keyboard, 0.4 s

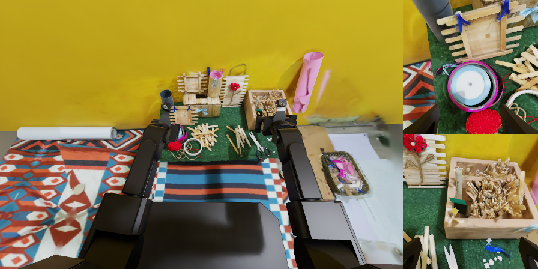R 290 519 381, 9 54 84, 99 -12 -2, 99. L -138 558 358, 4 76 65, 98 10 -18, 62. Base. Camera 692, 0 86 50, 100 0 0

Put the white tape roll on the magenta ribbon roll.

L> d42 f13 s10 k6 e4 x13
